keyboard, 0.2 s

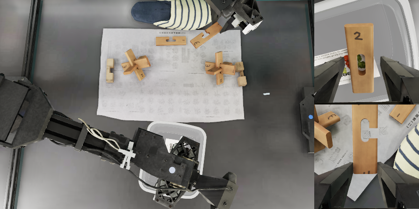R 152 682 372, -30 93 -22, -59 0 80, 27. L 27 700 -11, -2 100 0, -42 0 -91, 41. Camera 790, -2 98 22, 100 2 0

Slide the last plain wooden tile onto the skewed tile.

R> x27 L> r1 w1 x41
